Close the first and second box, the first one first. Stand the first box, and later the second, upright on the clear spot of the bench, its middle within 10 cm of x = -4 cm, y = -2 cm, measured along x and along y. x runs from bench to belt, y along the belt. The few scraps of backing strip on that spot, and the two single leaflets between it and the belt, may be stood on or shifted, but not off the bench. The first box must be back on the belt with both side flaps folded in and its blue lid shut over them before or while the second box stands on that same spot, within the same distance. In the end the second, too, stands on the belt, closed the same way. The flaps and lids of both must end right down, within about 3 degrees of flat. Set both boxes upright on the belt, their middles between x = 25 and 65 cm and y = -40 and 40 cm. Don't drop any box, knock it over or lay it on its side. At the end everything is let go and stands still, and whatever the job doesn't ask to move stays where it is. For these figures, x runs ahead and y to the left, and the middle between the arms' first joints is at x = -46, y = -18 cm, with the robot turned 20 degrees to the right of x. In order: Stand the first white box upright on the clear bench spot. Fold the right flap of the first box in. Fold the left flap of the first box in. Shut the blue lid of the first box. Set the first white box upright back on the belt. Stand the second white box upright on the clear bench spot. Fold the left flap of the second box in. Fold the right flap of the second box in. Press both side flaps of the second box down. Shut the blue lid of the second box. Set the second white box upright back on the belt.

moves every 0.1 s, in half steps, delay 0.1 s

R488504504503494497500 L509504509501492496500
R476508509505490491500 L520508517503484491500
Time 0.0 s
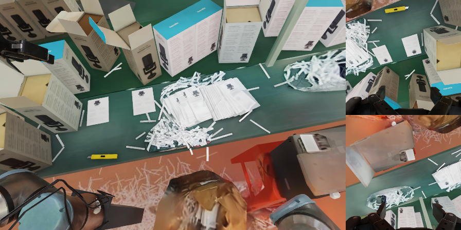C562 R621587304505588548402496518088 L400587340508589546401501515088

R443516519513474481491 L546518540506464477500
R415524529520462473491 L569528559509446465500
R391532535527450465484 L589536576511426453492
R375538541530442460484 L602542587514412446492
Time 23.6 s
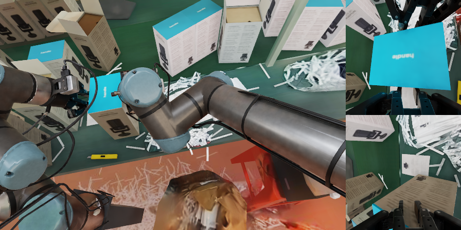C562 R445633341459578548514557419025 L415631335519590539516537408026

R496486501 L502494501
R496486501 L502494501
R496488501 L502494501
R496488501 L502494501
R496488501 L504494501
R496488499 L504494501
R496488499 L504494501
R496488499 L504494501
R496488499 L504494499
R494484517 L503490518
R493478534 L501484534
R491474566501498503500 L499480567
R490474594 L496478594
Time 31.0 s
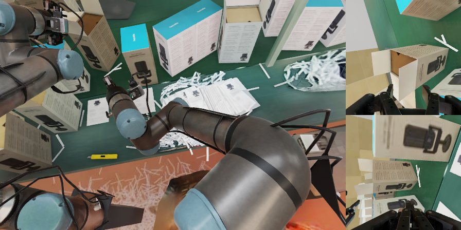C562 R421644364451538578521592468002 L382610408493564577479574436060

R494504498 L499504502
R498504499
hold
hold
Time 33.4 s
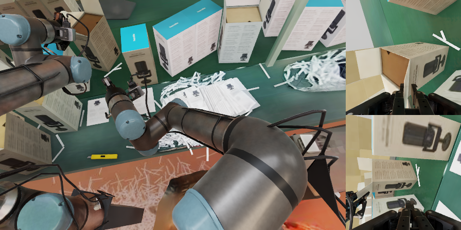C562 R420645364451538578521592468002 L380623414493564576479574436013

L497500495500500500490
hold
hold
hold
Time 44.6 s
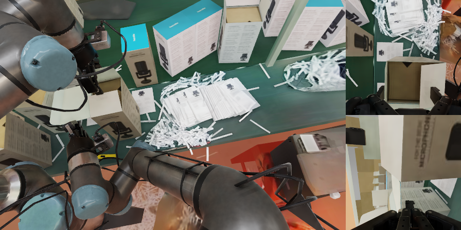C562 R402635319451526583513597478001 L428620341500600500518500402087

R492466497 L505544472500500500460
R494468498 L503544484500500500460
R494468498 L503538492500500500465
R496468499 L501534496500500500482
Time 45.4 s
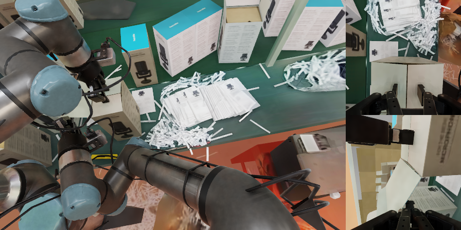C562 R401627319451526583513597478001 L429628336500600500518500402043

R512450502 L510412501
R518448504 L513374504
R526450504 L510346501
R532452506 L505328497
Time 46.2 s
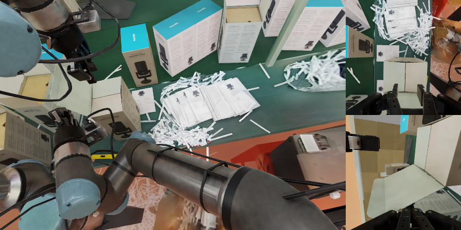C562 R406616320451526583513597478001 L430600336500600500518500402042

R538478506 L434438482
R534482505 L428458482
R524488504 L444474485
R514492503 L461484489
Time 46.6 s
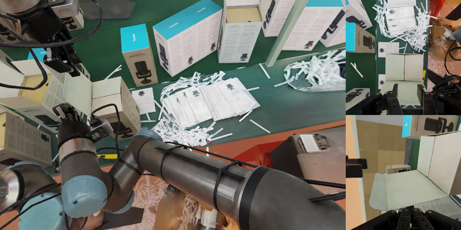C562 R411612320451526583513597478001 L423591334500600500518500402042

R508496503 L477490494
R504498501 L489494496
L494496498
L498496499
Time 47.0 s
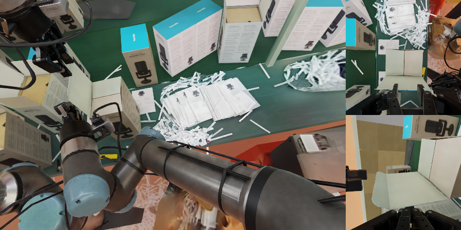C562 R412612321451526583513597478001 L420590333500600500518500402042

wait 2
R496502499 L492502499
R492502497 L485508501
R486502497 L485518501
R482500496 L485526501
R484504497 L491534501
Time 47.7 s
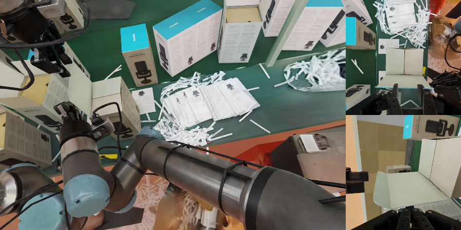C562 R412611321451526583513597478001 L418591333500600500518500402042

R488504498 L496540501
R492506499 L502546501
R494506500 L508550501
R496506501 L514548503
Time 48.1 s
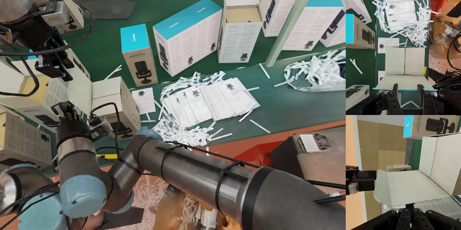C562 R410611320451526583513597478001 L418595333500600500518500402042

R496506499 L518546502
R498504499 L514534503
R498504499 L510522501
R498504499 L506512500
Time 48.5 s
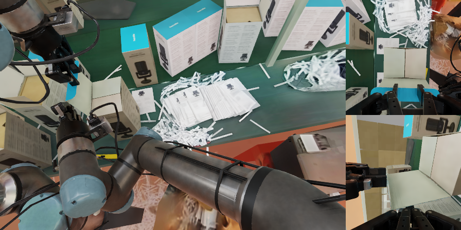C562 R410611320451526583513597478001 L419601334500600500518500402042

R498504499 L504506499
R498504499
R498504499
R498504499
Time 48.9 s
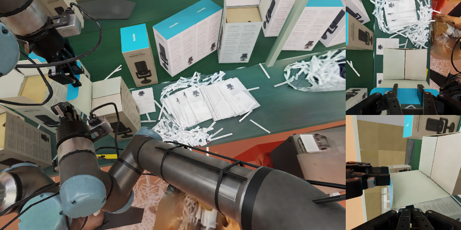C562 R410611320451526583513597478001 L420602334500600500518500402042

R498504499
hold
hold
hold
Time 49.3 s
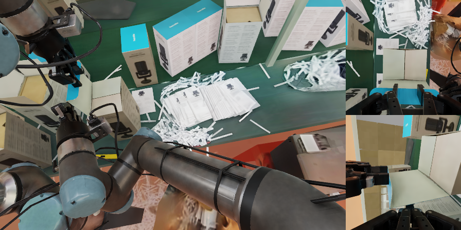C562 R410612320451526583513597478001 L420602333500600500518500402042

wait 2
R504496501498500499498 L494478500
R509496503496500499498 L488458498
R530492512483498501498 L475456498500500500495
R553486520472496501498 L465462497499500502495
R581492529454494504498 L449482496499500502492
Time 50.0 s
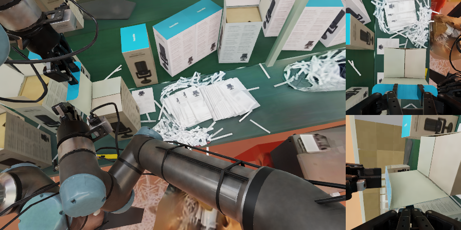C562 R411612321451528582514596475001 L419598333500600500518500402042

R604498537442494504498 L435498498499500502492
R619522548429494504498 L437514498502502501492
R627544555423494504498 L444524498503502499494
R611566558423496502498 L458544499520502492493
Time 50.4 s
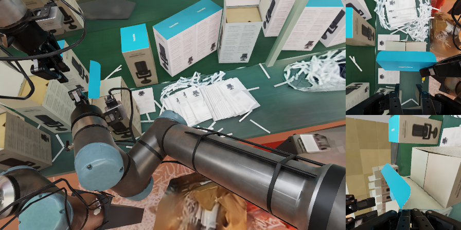C562 R421612326448545573514588455001 L412597333500600500518500402034

R592582558426498501498 L471560499532504485495
R577574553439500499498 L481580500552506477494
R568562548453504497498 L487594500564508471495
R585536543466506493514 L492604499564508471500
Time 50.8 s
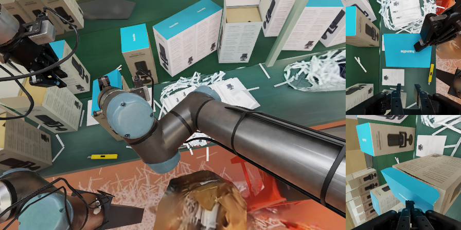C562 R433622333448565556514571431001 L408604333505599512517511402029

R603516539477508492500 L494608500561508474500
R597506532484508491512 L500612500544504481500
R586504527489508488512 L504614501529502489500
R554530520491508489512 L510616501515502492500
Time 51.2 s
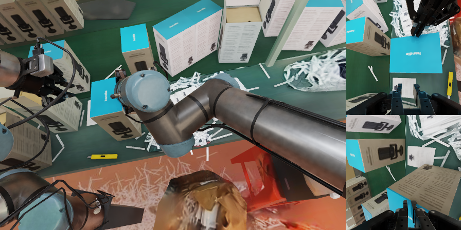C562 R444625338451572549514562423013 L408616333517592536516533407026

R528554518493506489506 L516616501508500496500
R510570514494506492511 L518602502
R498582512496504492511 L518586502
R497564508497504495506 L512560502
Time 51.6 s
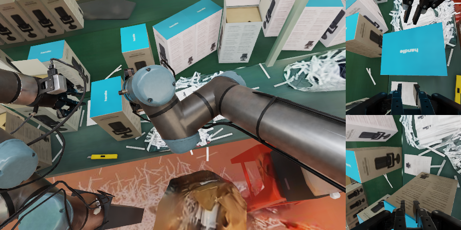C562 R448630340456576548515559421020 L409630333519590540517537409026

R497544503 L508540501
R497526501 L504522501
R500514500 L502512501
R500508500 L502508501
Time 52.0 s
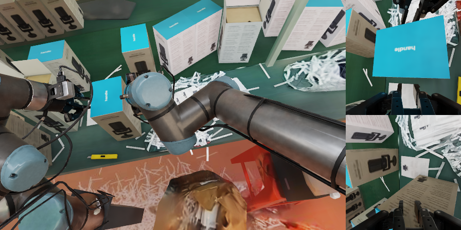C562 R448636341458577548515558420025 L410635333519589540517537409026

R501504498 L500506500
L500504500
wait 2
R496502499 L506504500
R490502499 L513504500
R484502497500498500500 L520504503
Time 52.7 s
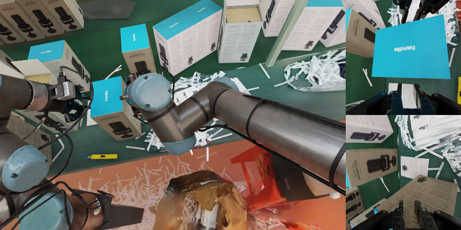C562 R448636341458577548515558420025 L411636333519589540517537409026

R478500497 L524502504
R478500497 L524502504
R478500497 L522502503
R484498499 L516500503
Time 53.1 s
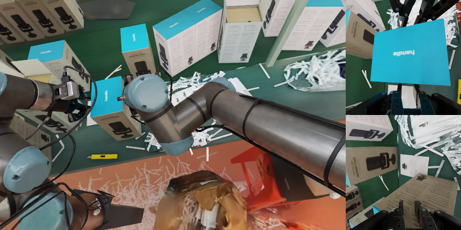C562 R446637340458577548515558420025 L413636334519590540517537409026

R490498499 L512498502
R492486499 L508486503
R494474498 L506474502
R496464499 L504466501
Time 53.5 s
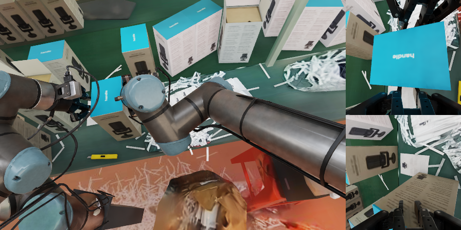C562 R445637340458577548515558420025 L414636334519590540517537409026

R496456499 L504460501
R496460499 L504468501
R496468499 L504476501
R496478499 L504486501
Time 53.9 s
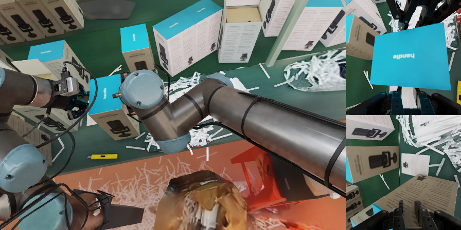C562 R445634340458578548515558420025 L414632334519590540517537409026

R496484499 L504490501
R496486499 L503494499
R496488499 L503496499
R496488499 L503496499
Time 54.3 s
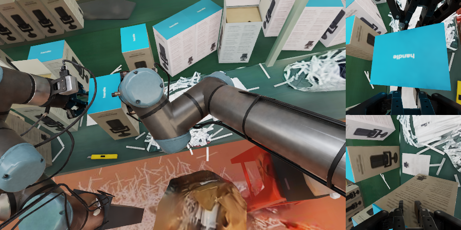C562 R445632340458577548515558420025 L414631334519590540517537409026

R496488499 L502496501
R496490499 L504496501
R496490499 L504496501
R496490499 L504496501
R496490499 L504496501
R496490499 L504498501
R496490499
R496490499
R486484516 L494494517
R478480535 L486488535
R461476565 L470482566
R448476592 L456480593
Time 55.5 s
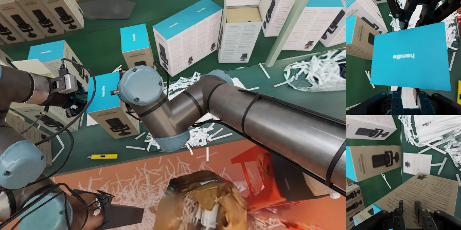C562 R444631342458577548515558420025 L413630336518590540517537409026

R436480609 L444482612
R428484621 L434488623
R419488631 L424492633
R412492637 L418496639
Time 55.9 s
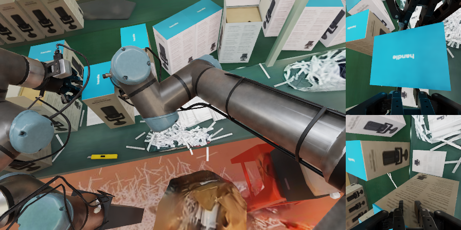C562 R437629354458577548515558420025 L407628348518590540517537409026

R411494641 L416498645
R412496646 L417500649
R420498652 L425502656
R429498658 L434504661
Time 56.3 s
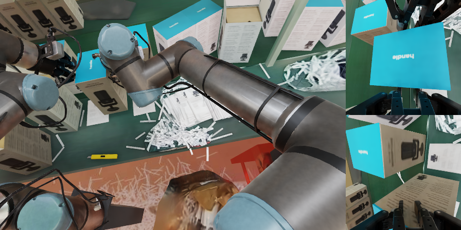C562 R427629372458577548515558420025 L397628365518590540517537409026

R437502663 L443508666
R443506664 L448512670
R453512640 L460516647
R464516614 L468520620
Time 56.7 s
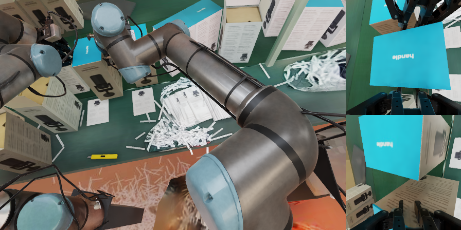C562 R419630391458577548515558420025 L389629385518590540517537409026

R474522578 L480526584
R484526549 L490530556
R489526526 L496530532
R492526512 L500530519
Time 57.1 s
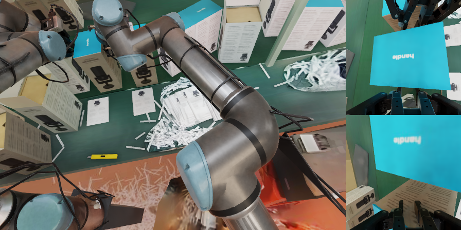C562 R416633403458577548515558420025 L386632396518590540517537409026

R494522504 L501526509
R495516503 L503522505
R497510501 L500516500
R502506501 L496510499
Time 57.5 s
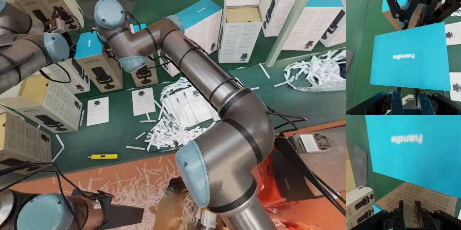C562 R416636404458577548515558420025 L385635398519590540517537409026

R510502501 L489504496
R518500502 L482502496
R516494501 L484500497
R514490503 L486500497
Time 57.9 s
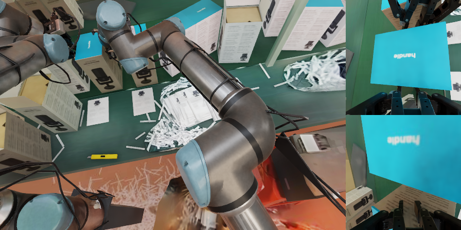C562 R416637404458577548515558420025 L384635397519590540517537409026

R509490503 L492500499
R506492502
R504492501
R502492501
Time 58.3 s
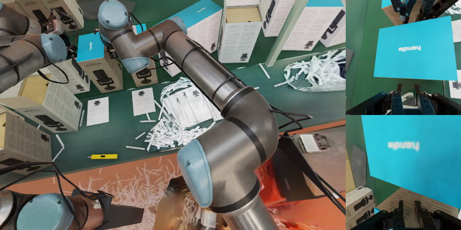C562 R417637404458577548515558420025 L383635397519590540517537409026

R502492501
R502492501
R502492501
R502492501
R502492501
R502492501
R501492503
R501494503
R499496502
R500496500
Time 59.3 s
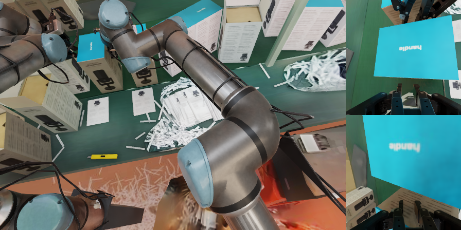C562 R418636404458577548515558420025 L383635397519590540517537409026

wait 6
R508492490 L501490490
R513482479 L503482480
R527462458 L505464460
R537446441 L506452443
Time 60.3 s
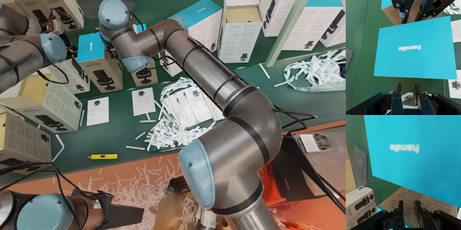C562 R418635403458577548515558420025 L383635396519590540517537409026

R547434416500500500513 L514444420500500500511
R553428398500500500513 L518442403500500500511
R558422370500500500540 L526442378500500500540
R563418348500500500540 L530442358500500500540
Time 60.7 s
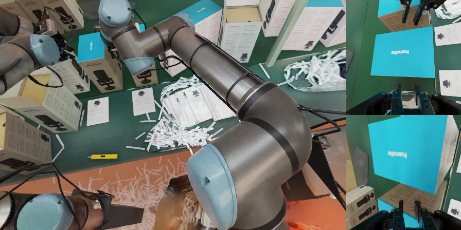C562 R423628394458577548515558420029 L384628388519590540517537409029

R557426354500500500540 L530450365500500500540
R551436367500500500540 L528458377500500500540
R536456404500502500539 L520472414500500500540
R523474438500502500524 L514482446500500500524
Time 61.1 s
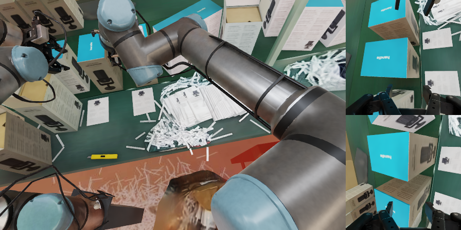C562 R430618377458577548515558420067 L388622372519590540517537409066

R513486466500500500517 L508490471500500500518
R506494483500500500512 L503496484500500500513
R503498492 L503498492500500500505
hold
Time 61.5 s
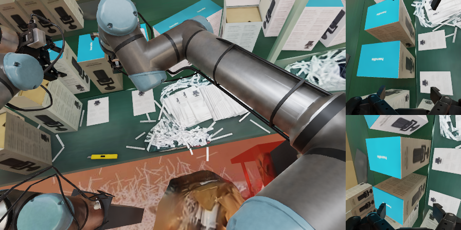C562 R433616372458577548515558420088 L389620367519590540517537409087

hold
hold
hold
hold
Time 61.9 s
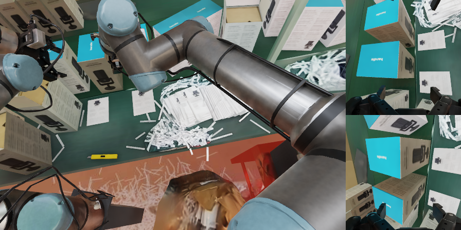C562 R433616371458577548515558420088 L389620366519590540517537409087

hold
hold
hold
hold
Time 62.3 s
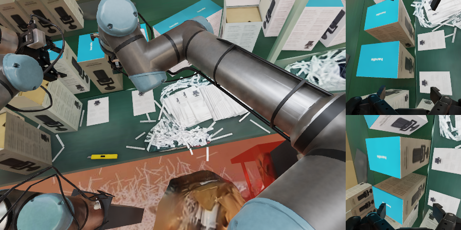C562 R433616371458577548515558420088 L389620366519590540517537409087

hold
hold
hold
hold
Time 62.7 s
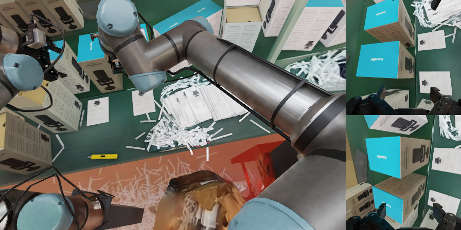C562 R433616371458577548515558420088 L389620367519590540517537409087

hold
hold
hold
hold
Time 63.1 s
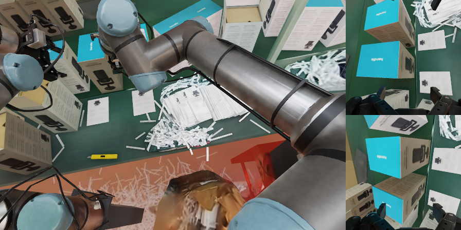C562 R433616371458577548515558420088 L389620367519590540517537409087

done
